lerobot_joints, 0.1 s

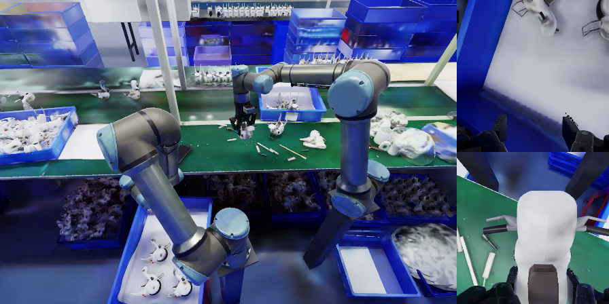R joints 112 -70 88 -98 -86 18, 468 44 172, -21 -1 -98, -6 100 1, 50. L joints 113 -47 122 -156 -111 25, 393 512 -149, -2 -37 -93, 0 93 -37, 62. Camera -342 450 927, 66 -26 -71, -37 -93 0
{"right_j1.pos": 111.7, "right_j2.pos": -69.6, "right_j3.pos": 88.1, "right_j4.pos": -97.5, "right_j5.pos": -86.3, "right_j6.pos": 18.4, "right_grip.pos": 57, "left_j1.pos": 112.7, "left_j2.pos": -47.2, "left_j3.pos": 122.3, "left_j4.pos": -155.5, "left_j5.pos": -110.5, "left_j6.pos": 25.0, "left_grip.pos": 70}

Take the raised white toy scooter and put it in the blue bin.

{"right_j1.pos": 111.7, "right_j2.pos": -69.6, "right_j3.pos": 88.1, "right_j4.pos": -97.5, "right_j5.pos": -86.3, "right_j6.pos": 18.4, "right_grip.pos": 12, "left_j1.pos": 110.0, "left_j2.pos": -57.4, "left_j3.pos": 134.3, "left_j4.pos": -170.6, "left_j5.pos": -125.2, "left_j6.pos": 34.4, "left_grip.pos": 71}
